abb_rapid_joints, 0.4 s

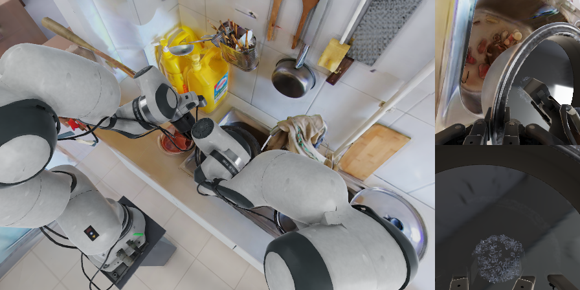R joints 24 34 29 -112 -45 133 122, 415 133 58, 20 -17 -96, -64 -77 0, 53. L joints -8 -7 13 -155 -49 140 34, 401 253 139, 9 -50 -86, 15 -85 51, 18. Camera 98 -40 958, 36 27 -89, 59 -81 0
T_ROB_R: MoveAbsJ [23.8,34.5,29.2,-111.5,-45.2,132.9,122.3], vmax, fine, tool0;
T_ROB_R: g_MoveTo 53.5;
T_ROB_L: MoveAbsJ [-8.4,-7.3,12.5,-155.3,-48.7,140.3,34.0], vmax, fine, tool0;
T_ROB_L: g_MoveTo 17.7;

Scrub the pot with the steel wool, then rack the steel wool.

T_ROB_R: MoveAbsJ [22.6,37.7,27.3,-105.9,-44.3,132.3,117.0], vmax, fine, tool0;
T_ROB_R: g_MoveTo 20.1;
T_ROB_L: MoveAbsJ [-8.4,-7.3,12.5,-155.3,-48.8,140.2,33.9], vmax, fine, tool0;
T_ROB_L: g_MoveTo 0.0;
